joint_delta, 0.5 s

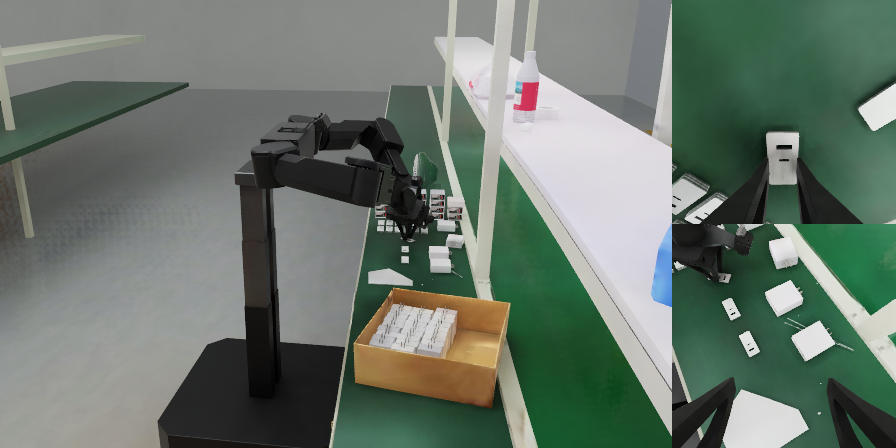R joints -97 44 113 -123 -90 -16 30, 497 -63 170, 31 59 -75, 88 -47 0, 72. L joints 78 -49 -109 112 84 26 -64, 473 220 16, -1 0 -100, -62 -78 1, 21. Torso joints 117. Base. Camera 522 -1835 807, -14 93 -34, 99 15 0

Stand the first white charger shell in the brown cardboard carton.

R506475500521500509497500 L566451525533547477443494 B500500499
